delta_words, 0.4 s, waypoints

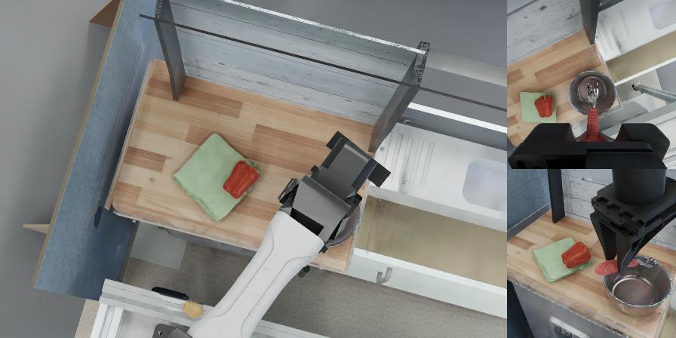R 75 1300 143, 11 98 14, 78 0 -63, 20. Camera 1422, 0 98 18, 100 0 0

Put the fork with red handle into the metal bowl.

R right 1 down 30 tipnear 6 tipleft 4 close 20
